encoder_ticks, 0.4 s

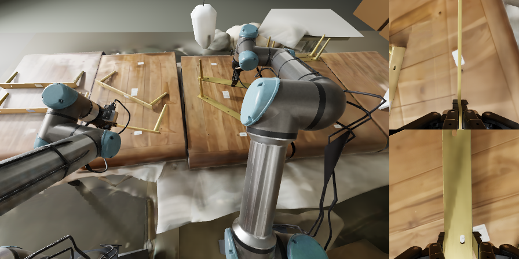R joints 80 -43 60 -113 -91 -82, 823 -342 213, 10 -4 -99, -94 31 -11, 41. L joints 73 -83 124 -152 -89 -91, 549 290 239, 33 -10 -94, -90 26 -35, 6. Camera 79 -8 878, 54 -9 -84, -10 -99 4
2956,1554,2733,758,1010,1114,41,2874,1103,3464,321,1030,1009,6

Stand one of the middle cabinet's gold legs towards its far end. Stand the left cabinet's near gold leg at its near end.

2956,1553,2732,757,1012,1113,31,2874,1102,3464,318,1031,1008,0
